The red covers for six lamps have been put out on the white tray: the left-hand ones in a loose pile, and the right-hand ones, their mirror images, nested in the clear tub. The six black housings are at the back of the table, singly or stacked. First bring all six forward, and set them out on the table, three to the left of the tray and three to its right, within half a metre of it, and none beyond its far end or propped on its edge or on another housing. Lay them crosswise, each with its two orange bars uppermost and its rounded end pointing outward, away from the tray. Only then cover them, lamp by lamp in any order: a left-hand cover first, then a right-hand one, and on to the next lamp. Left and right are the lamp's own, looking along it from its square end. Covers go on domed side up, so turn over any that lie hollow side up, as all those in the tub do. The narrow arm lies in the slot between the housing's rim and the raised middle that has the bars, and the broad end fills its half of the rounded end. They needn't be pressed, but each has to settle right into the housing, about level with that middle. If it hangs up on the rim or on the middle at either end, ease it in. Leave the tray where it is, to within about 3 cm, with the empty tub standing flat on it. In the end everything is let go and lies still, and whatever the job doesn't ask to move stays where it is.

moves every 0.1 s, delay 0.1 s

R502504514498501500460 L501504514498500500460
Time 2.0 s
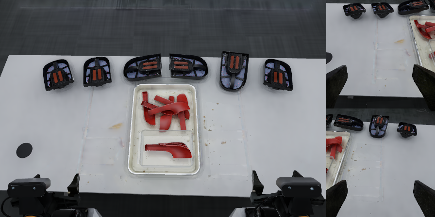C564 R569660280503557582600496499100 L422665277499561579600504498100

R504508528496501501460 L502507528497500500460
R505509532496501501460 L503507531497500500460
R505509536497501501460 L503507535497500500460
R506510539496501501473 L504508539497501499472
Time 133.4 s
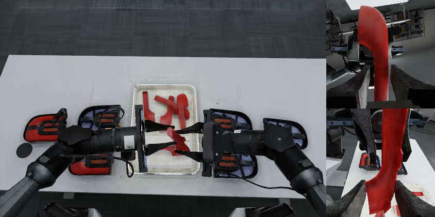C564 R502646296410541515505477597043 L504633295598512513490478597031

L499500502
hold
hold
L500500500500500500469
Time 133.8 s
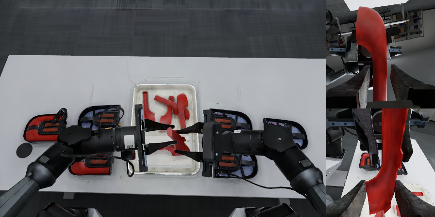C564 R502646296410541515505477597043 L504633295598512514489478597031

L500500500500500500468
L500500500500500500480
L500500500500499500480
L500500501500499500480
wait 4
R500500500500500500522
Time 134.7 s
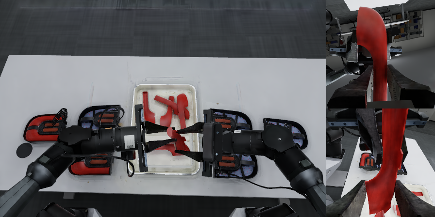C564 R502646296410540515506477597043 L504633295598512514489478597020

R500500500500500500522
R500500500500500500514
L500499496
L500499496
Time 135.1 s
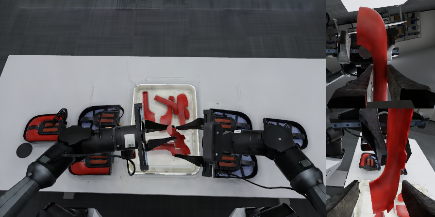C564 R502646296410540515506477597064 L504633297598512516487478597020

L500499496
L500499496
L500499496
L500499497
R512498501499503499500 L485502497500500501490
R524496501497506499500 L470504497499498503490
R524497500496505499500 L471505498499497503490
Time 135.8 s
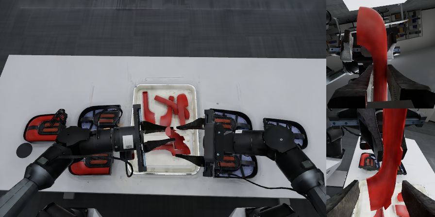C564 R504645296410540516507477597064 L502632295598512516487477596020

R516509506489507497500 L475517501497492508490
R508520513483509495500 L478527505495488512490
R506526519479512494500 L475534510494484517490
R505529524478514493500 L472537514494482519490
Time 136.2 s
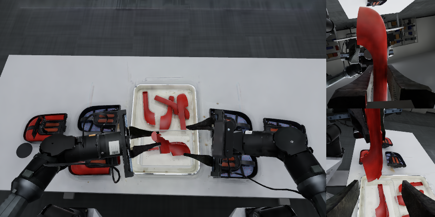C564 R508647297412544518513487598064 L494637294596520522483478596020

R505530527479515493500 L470537516495482521490
R504529528479515493500 L469537516495484522490
R505528528480516493500 L467536516495486523490
R505528529480516493500 L466534516495487524490
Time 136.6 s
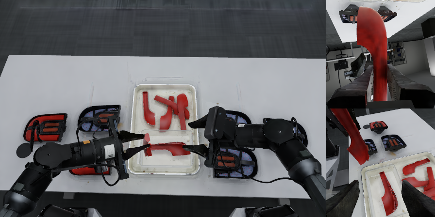C564 R510657304419555518528511595064 L486649296584543533474479594020

R505529529481516492500 L465531517496489524490
R504529529481517492500 L464528518497490524490
R505529530482517492500 L464527518497492524490
R505529530483518492500 L464528518495493524490
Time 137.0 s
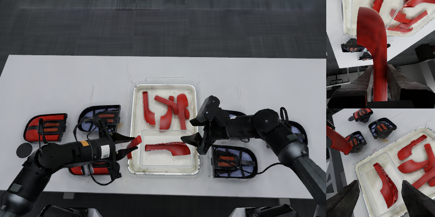C564 R511667312426565517545529584064 L475659299567565536472477593020

R505529530483518491500 L464528516494496525490
R505529531484518491500 L463529515493497525490
R505530531484519491500 L463528514493499525490
R505530532485520491500 L463528513492500524490
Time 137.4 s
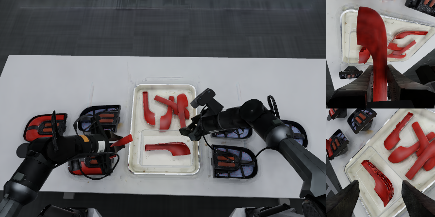C564 R512677319436575515563540567064 L464669302546582533476476594020

R505530533486520490500 L464527513492502524490
R505530533487520490500 L464527513491503523490
R504531534488520490500 L464525513491504523490
R504531534489521489500 L463525512490505523490
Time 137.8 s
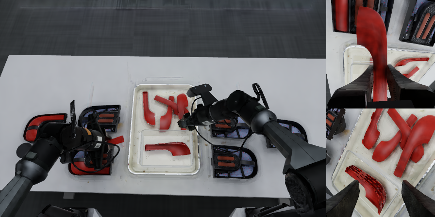C564 R514687328447584513579543544064 L454678305524595522485482597020

R503530533490520489500 L465523511490506521490
R503526531492519490500 L468521510491506519490
R503521526494515492500 L474517509493505515490
R502512518498509495500 L480516508495504511490
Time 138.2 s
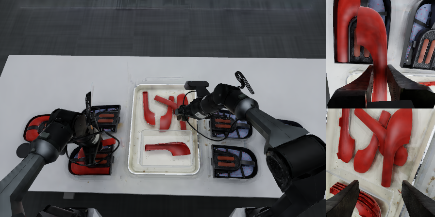C564 R515697336460591511590537521064 L444686306504599509494491599020

R502506512500504498500 L485515506497504508490
R501502508 L488515505497503506490
R500501507 L490514505498503505490
R499501506 L491513505499503505490
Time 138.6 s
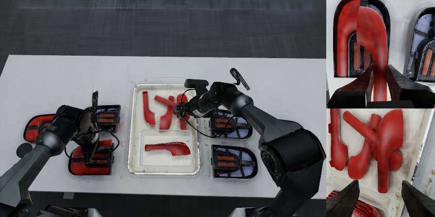C564 R515699338463592511592535515064 L440690306497600504498496600020

R499501506 L491513504499502504490
R500501505 L491513504499502504490
R501501504 L492513504499502504490
R501500503 L493511505499502503490
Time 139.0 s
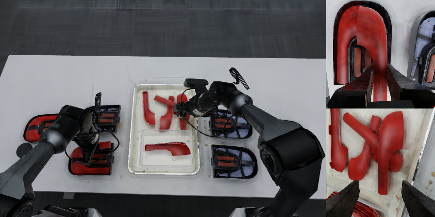C564 R515699339463592511592535515064 L438693306493600501500499600020

R500500502 L494509505500502502490
L495507505
L496505504
L496505504
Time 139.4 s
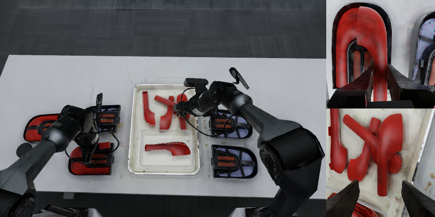C564 R515699340463592512592535516064 L437694306492600500501500600020

L496505504
L497504503
L498502502
hold
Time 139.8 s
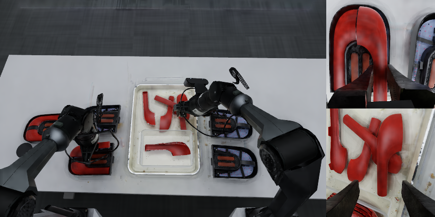C564 R515699340463592512592535516064 L436695307491600501502499600020

hold
hold
hold
R497511499500501498472 L500503501501499501490
R495520498500501496472 L500505501501499502490
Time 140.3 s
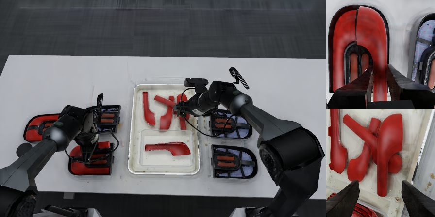C564 R515699340463592512592535516057 L436695307491600501502499600020

R495521497500501496485 L500505501
R496521497499501497500 L501505501
R497520497 L502506500
R498519497 L502506500
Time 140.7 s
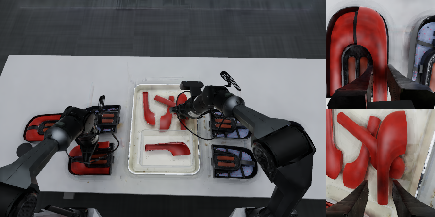C564 R513705340466593513594532515036 L435697308489599501502499600020

R498516497 L502506500
R498514497 L502505500
R499510496 L502503500
R499506496 L502504500
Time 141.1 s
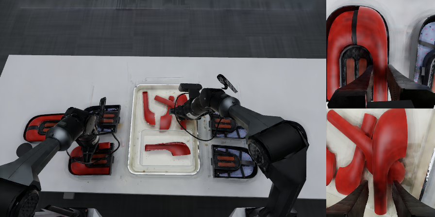C564 R512709341468594514594531514036 L435699308489599501502499600020

R500504495 L502506500
R500504495 L502508499
R500504495 L502507499
R500504495 L503504500
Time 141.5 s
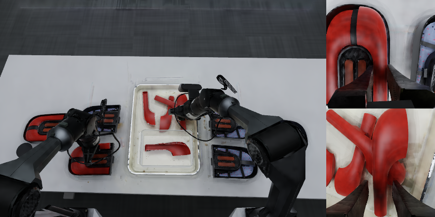C564 R512710341468594514594531514036 L435701308489599501502499600020

R500503495 L503501500
R500503495 L502500500
R500503495 L502500500
R500503496 L502500500
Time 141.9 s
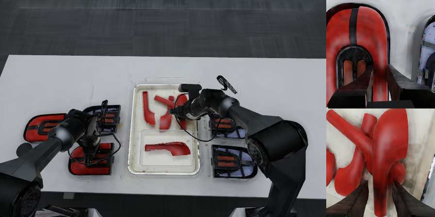C564 R512710341467593514594531514036 L435702308489599502502499600020

R501503496
R500503496
R500502496
R500502497
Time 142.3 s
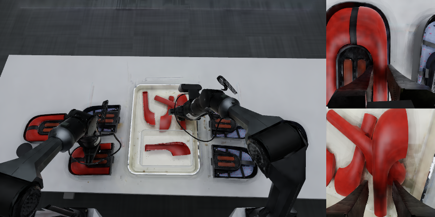C564 R512710341467593514594531515036 L436702308489599502501498600020

R500502497
R500502498
R500502498
R500502498
R500502498
R500501498
R500501498
R500501498
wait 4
R500501499499500499464 L500500500501500501514
R500501499499500499464 L500500500501500500512
R500500501500500499479 L500500500500500500509
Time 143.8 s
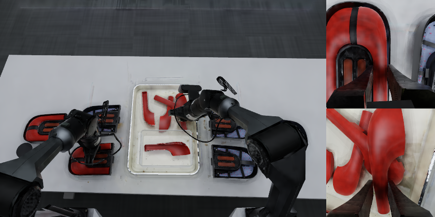C564 R512710340467594514594531514022 L436702308489599502501498600026

R501499502500500499479
R500499501500499500479
hold
hold
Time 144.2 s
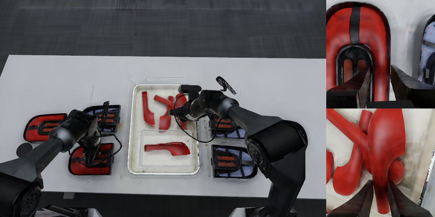C564 R512711340468594514594531513022 L436702308489599502501498600031

hold
R501491502 L501494500
R501483502 L502488500
R501471503 L502482501
R501459508504501502490 L502477499
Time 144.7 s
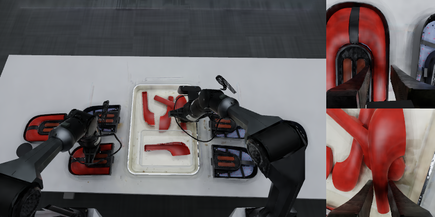C564 R512711338469595508594530514021 L436701308489599503501498600031

R499461512507502503490 L501482498
R498469515508502503490 L501489497
R498478515508502503490 L501494498
R498481515507502503490 L502496498
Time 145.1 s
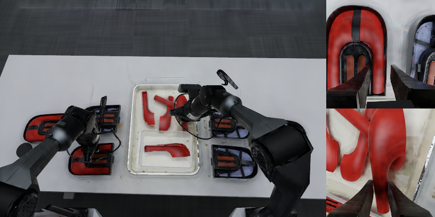C564 R513705336469595506594530514021 L436697308489599503501497600031

R498482515507502503490 L502496498
R498482515507502502490 L501496498
R499484513507502502490 L501497499
R500489510505502502490 L501498500
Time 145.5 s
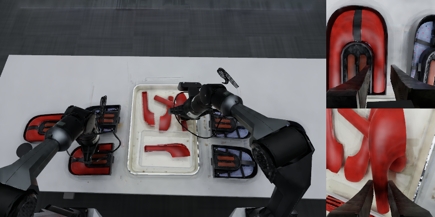C564 R512703338468594509594530515021 L436696308489599502501498600031

R500495506503502501490
R501499504
R501500502
hold
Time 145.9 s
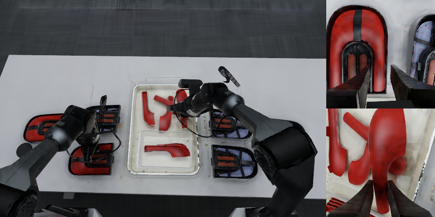C564 R512701340467594512594531515021 L436696308489599502501498600031

hold
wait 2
R506495498498505501490 L504498502501506499524
R512489495497511502490 L508497504502512499524
R519487491494517502490 L512496506502519499512
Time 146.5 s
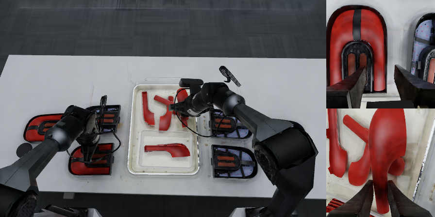C564 R513699341467593514594532512021 L437695308489599503505498600048

R522491486490520502490 L514496508503523499500
R524495482488521501490 L516497509504525499500
R524498480487521501490 L517498510504525499500
R524499479487521501490 L517498510504525499500
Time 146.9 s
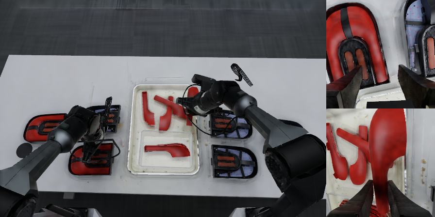C564 R519694339467593515593535488021 L441694309491599506529497596054

R523499479487521502490 L518498511505525499500
R522499478487521502490 L518498510505525500500
R522500478487521501490 L518498510505526500500
R521501477487521501490 L518498509505526500500
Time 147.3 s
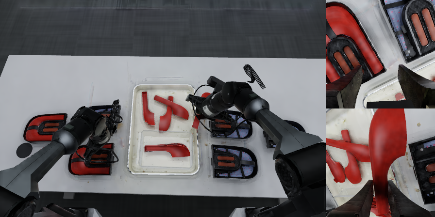C564 R527692335469594513586534462021 L446694310494599510555494584054

R520501477487521501490 L518499509505526500500
R520502476486521501490 L518499509505526501500
R519502476486521501490 L519499509505526501500
R519502476486521501490 L519499509505526501500
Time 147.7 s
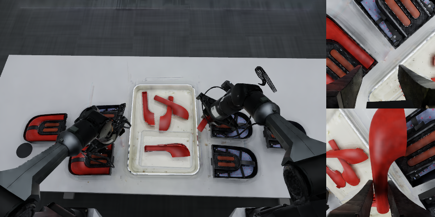C564 R533691330470595511572530438021 L452693311498599514576492564054

R518502475486521501490 L519500508505526501500
R517503474486522501490 L519501508505526502500
R516503474486521501490 L520501507505526502500
R516504474486521500490 L520502507505526502500
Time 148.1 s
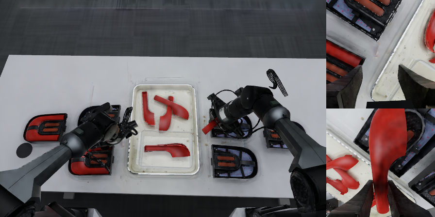C564 R539690325471595508554524419021 L457692312502598518591491540054

R515504474486521500490 L520502506505526502500
R515504473486521500490 L521503505505526502500
R514504473486521500490 L521503505505526503500
R513504472485521500490 L521503505505525503500
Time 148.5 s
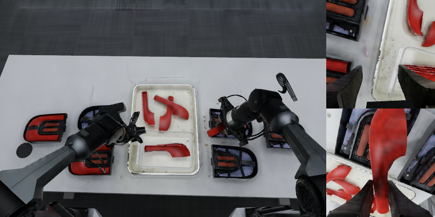C564 R544689320472596505532514406021 L463692312505598521599492511054

R513505472485521500490 L521502504506525503500
R512505472485521500490 L522502503506526502500
R511506472485521500490 L522503503506526502500
R511516472485520500490 L522503503506526502500
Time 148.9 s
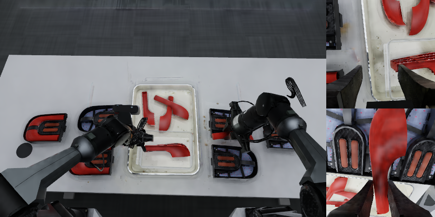C564 R549689314472596501508503400021 L469692312509597523598495483054

R511527472485518499490 L523503502506525503500
R507523478489512499490 L523503501506525503500
R503514486493506499490 L523503501506525503500
R501509492495502500490 L523503500507526502500
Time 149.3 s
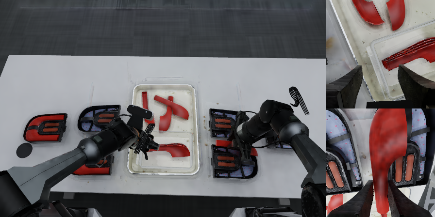C564 R552694307473596496490493401021 L475692312512596524590500456054

R500507493496501500490 L523503500507526502500
R500507492495500500490 L524503499507526502500
R500507491495500500490 L523504498507525503500
R499506492496500500490 L524504498507525503500
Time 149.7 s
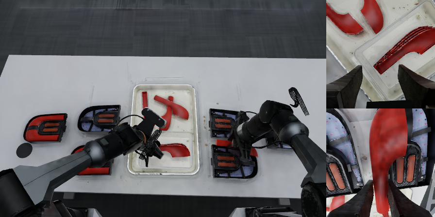C564 R552694307473596496489492401021 L482693310517595526573505432054

R499504494497500500490 L524504497507525503500
R499502496 L524504496507525503500
R499500498 L524504496508525503500
L524505495508525502500
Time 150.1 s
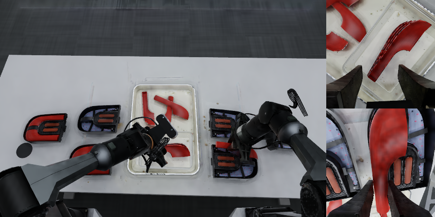C564 R552696306473596494488490401021 L488693308520594526552512415054

L524505495508526502500
L522506494507524502500
L520506495507521502500
L518505496506517502500
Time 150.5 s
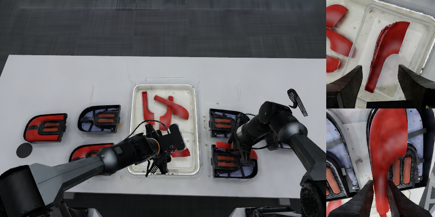C564 R552696306473596493488489401021 L495694306524593526526520406054

L515505498505514501500
L513505498504512501500
L512506498503511501500
L512506498503510501500
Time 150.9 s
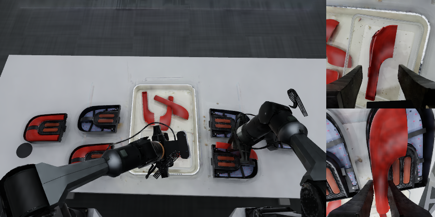C564 R552696306473596493488489401021 L498695304525593526511524404054

L512506498503510500500
L510505499503508500500
L508504501502505499500
L505503502
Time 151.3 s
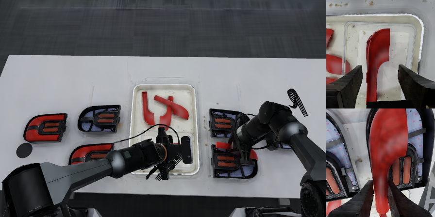C564 R552696306473596493488489401021 L500696303526593526501526403054

L505503502
L504503503
L504503503
L503502502
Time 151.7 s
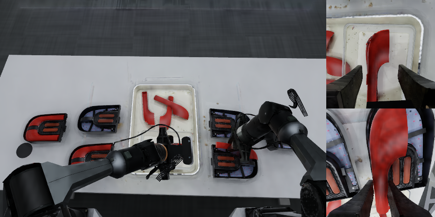C564 R552696306473596493488489401021 L501697303527593526500527404054

L502501502
hold
hold
hold
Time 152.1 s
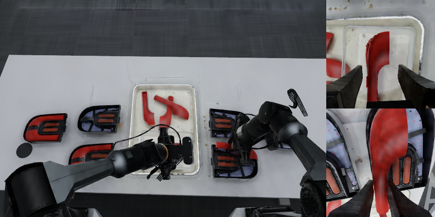C564 R552696306473596493488489401021 L502697304528593526500527404054

hold
R499502499501499500490 L503510504500500499500
R499503498502498500490 L506520508500501497500
R499503499 L505518507
R499503499503498500490 L503519506
R498502500504498500490 L502519504498501499500
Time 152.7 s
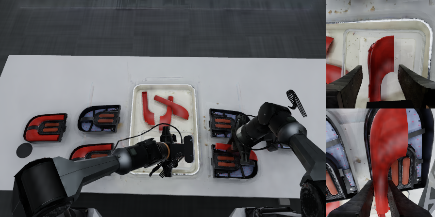C564 R552696305473596492489489401021 L504701307530591527499528404054

R498502500504497500490 L502520503498501498500
R498501500504498500490 L500515502
R499504501503498500490 L498509500
R499507502503499500490 L497505498
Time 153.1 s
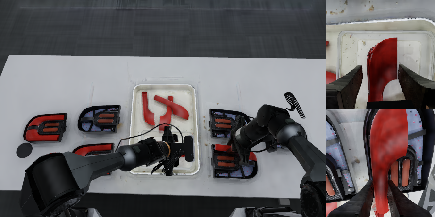C564 R552697304474596493490490401021 L506706308533591525498528404054

R500508502 L497504497
R499510501 L496504497
R499510501 L496504497
R499511501 L497503498
